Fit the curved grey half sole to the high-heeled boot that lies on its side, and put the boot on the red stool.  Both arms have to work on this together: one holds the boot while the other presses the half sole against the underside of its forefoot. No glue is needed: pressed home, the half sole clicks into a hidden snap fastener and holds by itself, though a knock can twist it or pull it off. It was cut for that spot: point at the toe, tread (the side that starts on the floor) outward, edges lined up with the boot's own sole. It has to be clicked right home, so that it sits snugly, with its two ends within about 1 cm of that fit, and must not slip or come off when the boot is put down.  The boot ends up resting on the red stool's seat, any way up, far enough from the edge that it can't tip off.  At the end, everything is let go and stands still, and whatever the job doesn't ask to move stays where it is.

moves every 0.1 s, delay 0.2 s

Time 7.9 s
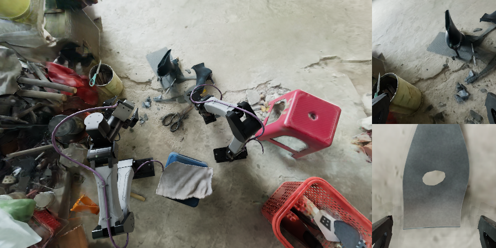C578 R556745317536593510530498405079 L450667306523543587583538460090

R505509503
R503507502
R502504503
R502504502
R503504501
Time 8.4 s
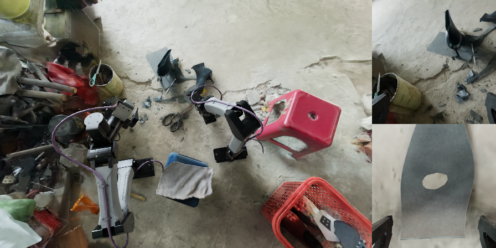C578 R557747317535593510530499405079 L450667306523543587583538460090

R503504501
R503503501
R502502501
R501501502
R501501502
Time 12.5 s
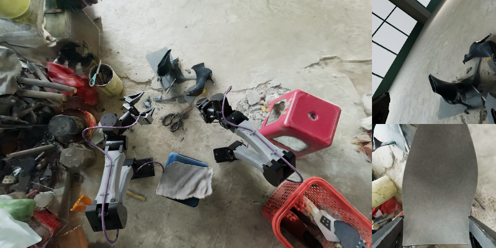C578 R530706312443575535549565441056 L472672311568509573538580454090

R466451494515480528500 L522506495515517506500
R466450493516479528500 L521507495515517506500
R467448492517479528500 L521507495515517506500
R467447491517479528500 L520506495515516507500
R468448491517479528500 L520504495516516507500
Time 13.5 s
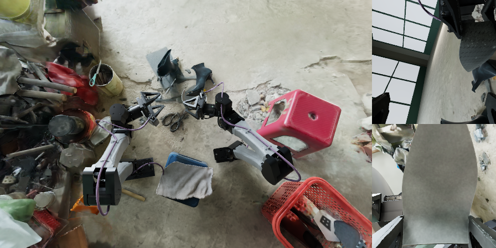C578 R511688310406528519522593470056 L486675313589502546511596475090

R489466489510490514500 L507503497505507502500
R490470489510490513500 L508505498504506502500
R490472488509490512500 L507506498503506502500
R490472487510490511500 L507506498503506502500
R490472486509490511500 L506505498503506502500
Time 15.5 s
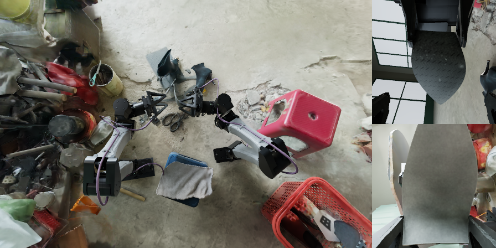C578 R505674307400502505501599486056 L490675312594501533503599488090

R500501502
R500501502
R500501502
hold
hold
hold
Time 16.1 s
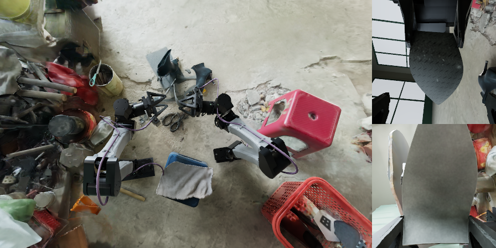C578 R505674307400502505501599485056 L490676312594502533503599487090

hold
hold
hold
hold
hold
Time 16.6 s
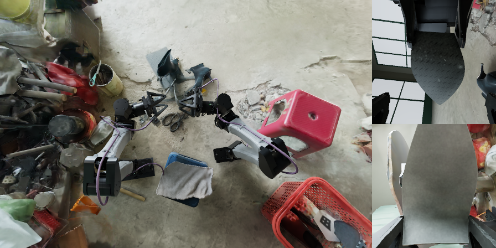C578 R505674307400502505502599485056 L490676312594502533503599486090

hold
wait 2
L509500502501501499500
L516500504502502498500
L516500505502502497500
L513500508502500497500
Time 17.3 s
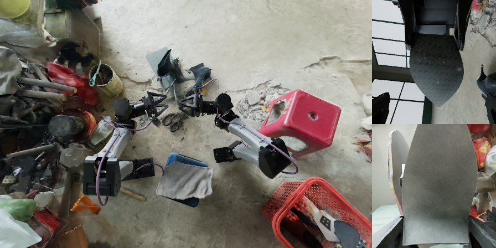C578 R505674307400502505501599485056 L492676312595501532503599486090

L510496509503499497500
L511495508504499497500
L510495508504499497500
L508495509504499498500
L507493509504498498500
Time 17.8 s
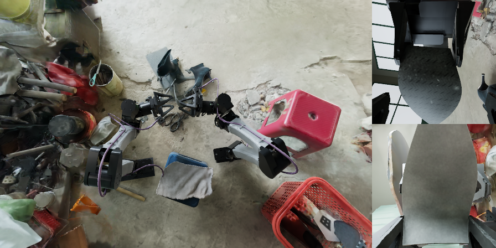C578 R505674307400502505501599485056 L498678312596499528505599485090

L507493510504498499500
L507492510504498499500
L505493510504498499500
L502494509503498499500
L500495509503498499500
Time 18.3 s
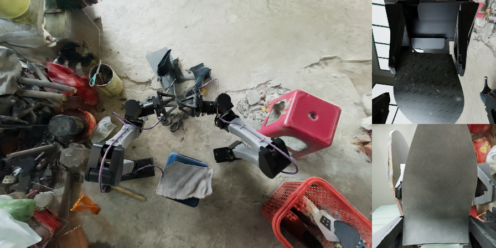C578 R505674307400502505501599485056 L501678313596498528506599486090

L500494508503498499500
L500494508503499500500
L500495508503499500500
L500496506
L500500503
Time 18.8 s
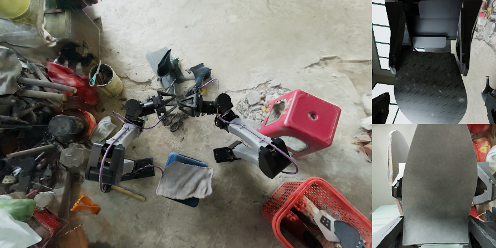C578 R504674307400502505502599485056 L502677314596497528507599487090

L500500501
hold
hold
L500499501501500500491
L500499500501500500491
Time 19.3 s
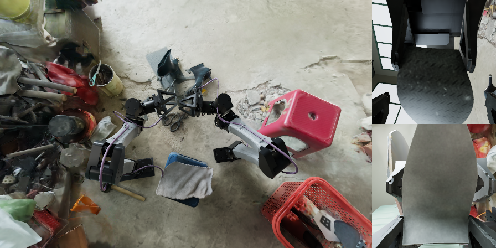C578 R504674307400502505502599485056 L502677315596497529507599488090

L500500500500500500482
L500500500500500500482
L500500500500500500482
L500500500500500500482
L500500500500500500491
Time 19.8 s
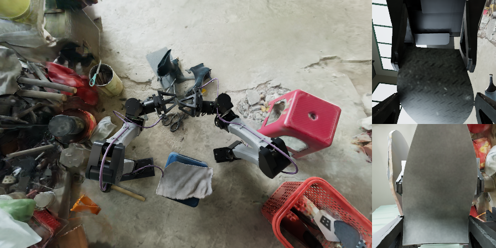C578 R504674307400502505502599485056 L502677315596497529507599489069

L500500500500500500491
L500500500500500500491
hold
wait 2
R500500500500500500534
R500500500500500500534
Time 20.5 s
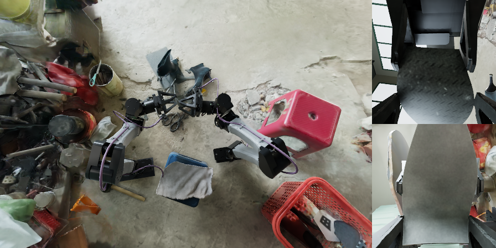C578 R504674307400502505502599485056 L502677315596497529507599489069

R500500500500500500521
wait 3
R504500499
R508500499
R521504503501500496500
R534508507501501491500
R543511507501500487500
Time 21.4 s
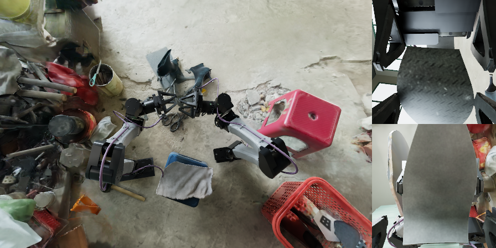C578 R505674307400502505502599486089 L502677315596497529507599489069

R539515508501499482500
R534522509499498478500
R526530511498498474500
R521536511496498472500
R517541510494499471500
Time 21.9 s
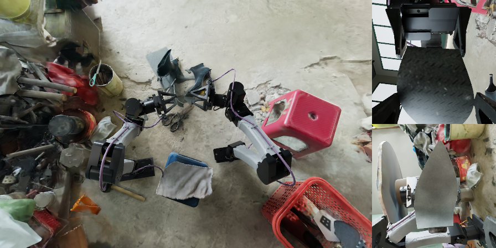C578 R520673317403518513517598493089 L502677315596497529507599489069

R517540511495501470500
R518537513496502470500 L505497495500493501490
R519534515498503470500 L511494490500486503490
R519532516498503470500 L514491485500480505490
R519532516498503470500 L513491485500475506490
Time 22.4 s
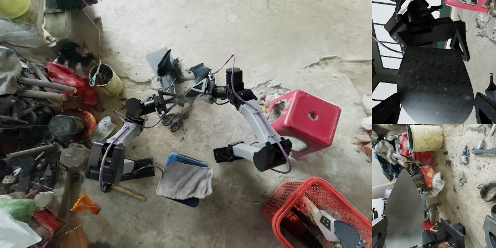C578 R524681327413548515547588494089 L503676315595497531507599489069

R519531517498504470500 L509499492497472507490
R519530516498504469500 L506508496495470508490
R519529515498504469500 L504511499494468509490
R520528517498504469500 L502510498495467510490
R520530517498504470500 L500506498496467510490
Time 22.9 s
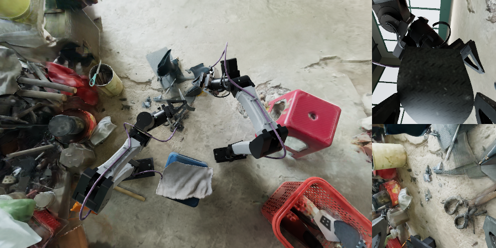C578 R529689338435573522573568494089 L513668305586499551505600495069

R520532517498504470500 L498500500498466509490
R519535516498505469500 L497491501500466507490
R518536516498505469500 L497487500501466506490
R517538516499505469500 L497488499501466506490
R517540517499505469500 L497490498501466507490
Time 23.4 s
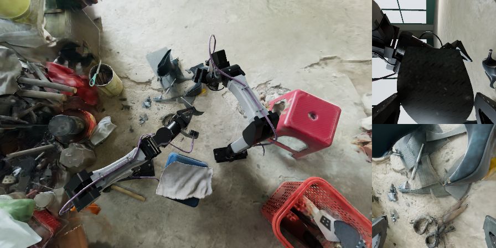C578 R533698349463589527591540493089 L521669299566510574495599491069

R517539516499505471500 L495491498501468506490
R516534514499505473500 L493490498501471504490
R516528510499505477500 L491491499500474502490
R515518503499504483500 L489493500500481501490
R514515501499504485500 L488496502500487499490
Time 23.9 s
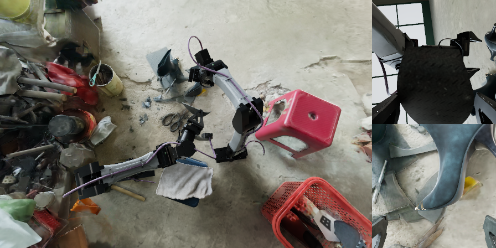C578 R534711358492595530599511491089 L526665295539513591488599491069

R513514500498504486500 L489498502500492499490
R510516500498504487500 L493499501500496498490
R510517498497504488500 L496498501500497498490
R511516496497504489500 L497497501500498497490
R510514497497504489500 L498498500
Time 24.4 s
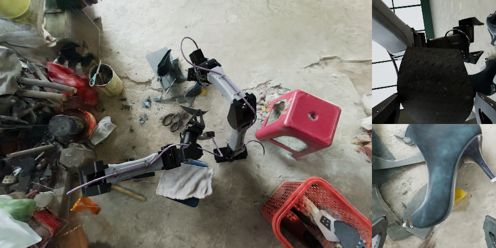C578 R536715362505594533599498489089 L524664295527514595487599490069

R509513497497504489500 L499498500
R509513496497503490500 L500498500
R509511493496503491500 L500498500
R510509491496503493500
R509507491496503494500
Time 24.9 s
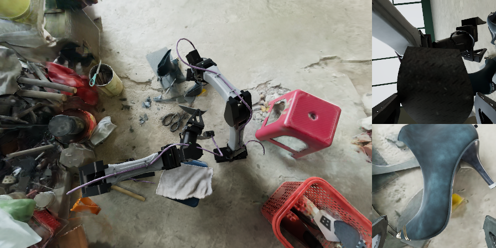C578 R536718364513593534599491488089 L524664295526513596489599489069

R509507491496503495500
R508507491496503495500
R508508491496503495500
R507507492496502495500
R505505494497501497500
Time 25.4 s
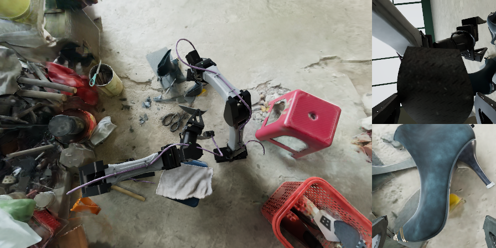C578 R537719364515593533598489487089 L524664295526513596489599489069

R503502496
R501500498
hold
hold
hold
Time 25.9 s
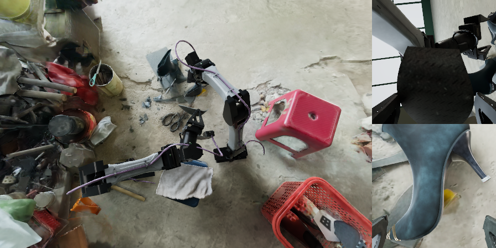C578 R539720362519594530598485486089 L524664295526513596489599489069

R494504503498500495500
R488509507495500490500
R487520514493499487500
R493530514491499485500
R509537510491500488500
R518536508493501491500
R520529506496501495500
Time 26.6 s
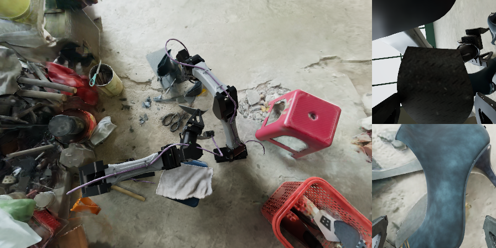C578 R532726369527592527596475488089 L524664295526513596490599489069

R520524509498501497500
R517524509
R513526508
R510526506
R509522505
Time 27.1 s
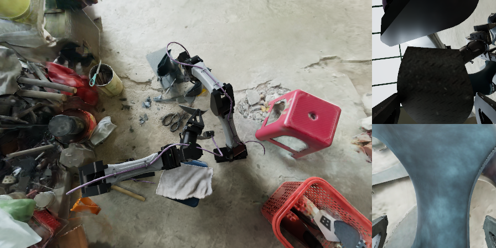C578 R537735371533592523594470488089 L524664295526513596490599489069

R508519505
R509517505
R508515504
R509516503
R509517503
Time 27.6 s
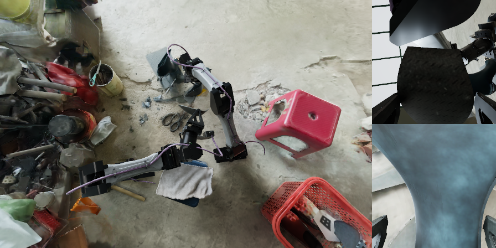C578 R538740372532592523594470488089 L524664295526513596490599489069

R509516502
R509514501
R508511501
R507510501
R507509501
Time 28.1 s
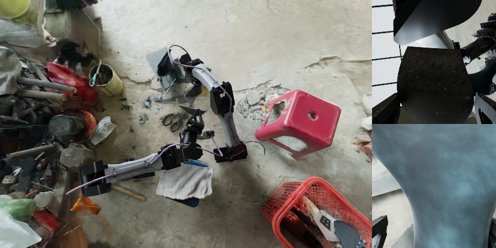C578 R539742373532592523594470488089 L524664295526513596490599489069

R507509500
R506508500
R504506499
R501502500
hold
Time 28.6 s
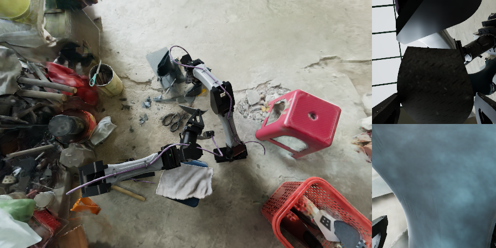C578 R540744373533592522594469488089 L524664295526513596490599489069

hold
hold
R499499500500500500460
R499499500500500500460
R497501500501500501460
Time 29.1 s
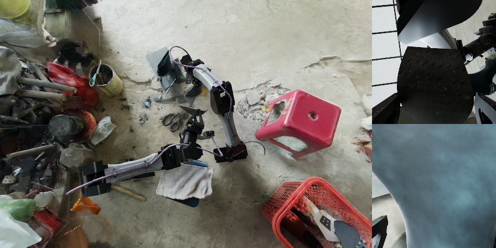C578 R541745373534591522594468489080 L524664295526513596490599490069

R497501500501500502460
R497501500501500502460
R499487497 L499500502500501500490
R500472494501502502490 L498501505
R501461492501502502490 L497501507500503500490
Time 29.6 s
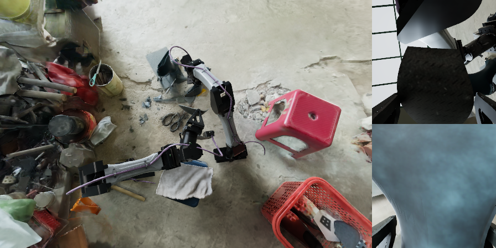C578 R541744373535591522594467490072 L524664295526513596490599490069

R503448488503506504490 L496502508
R504435484504510506490 L496504507
R504430485506512507490 L498508505500503502490
R504430485509517509490 L497511506499503503490
R507436481510521510490 L496512507499503503490
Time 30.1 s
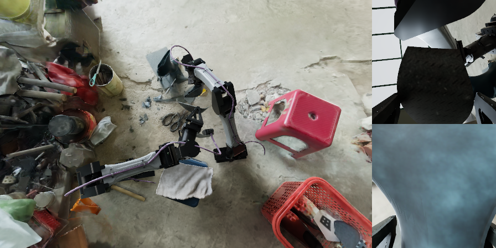C578 R542739369534592519594468486072 L523661297529512595492599490069

R508444476509525511490 L496510508499503502490
R509447474509527511490 L496510507499503502490
R509448476510528512490 L496511507499503502490
R509448476511529512490 L496511507499503502490
R507456483509522509490 L497510505500503502490
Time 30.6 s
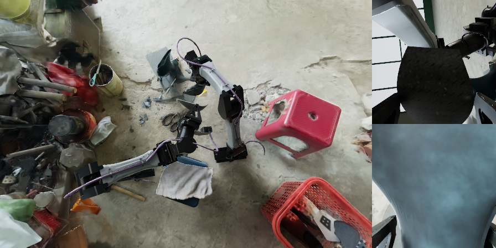C578 R544725362530593518590478461072 L522662300531512594491599490069

R506458485509520509490 L498510504500503502490
R506462485508519508490 L498510504499503502490
R507463483507518508490 L497509504
R506465487507514507490 L497509503
R505465489507512507490 L497510503
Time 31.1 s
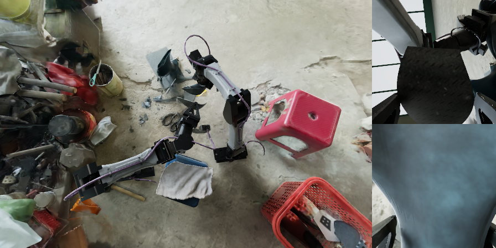C578 R545717357527595518579489439072 L521662302533512593490599491069

R505468490506511506490 L497511504499502502490
R506469489506511506490 L497511504
R506469489506510505490 L497511504
R506469489506510505490 L498510503
R506468490506510505490 L497510503
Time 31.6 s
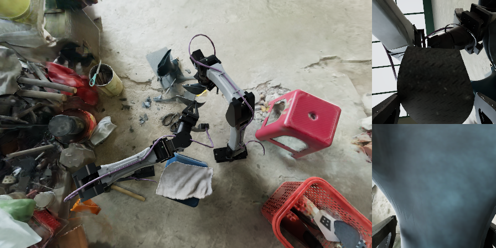C578 R546713354525595518571495429072 L520662304535512593490599491069

R505470490505509505490 L497511503499502502490
R505472491504507504490 L497511502
R505475492504504503490 L497510502
R504476494504503503490 L498509501
R504476494504502503490 L498510500
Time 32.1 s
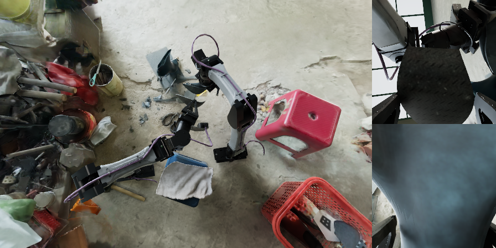C578 R547710352524595518564498424072 L520662305536512592490599491069

R504476495504502503490 L498510500
R504476495504502503490 L498510500
R504478496504502502490 L498508501
R502485497503501501490 L499504501
R501494499
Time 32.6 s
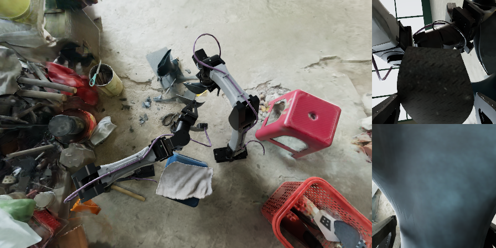C578 R547707352523595519563501422072 L520664305537513592489599490069

hold
R499502502
R499502502
R499502502
R499502502
R499502502
R499502502
R499501502
R499501502
R499501502
R500501502
R500501502
R500501502
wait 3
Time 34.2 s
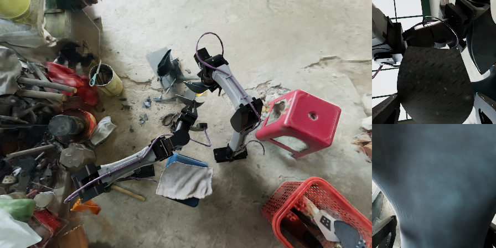C578 R548704351522595520562502422072 L519665305537513592489599490069

hold
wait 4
L502513508500500499490
L505525517500500497490
L507532522499501496490
L510533524499502495490
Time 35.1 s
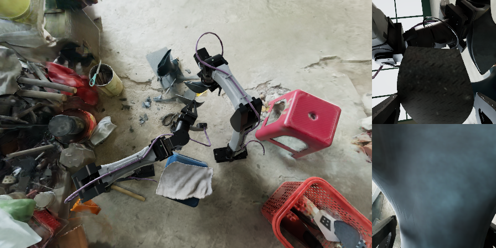C578 R548704351522595521562502422072 L519666306536513592489599490069

L511526524500503492490
L512520523501503490490
L513521524501503489490
L514521525501503489490
L513519525501503489490
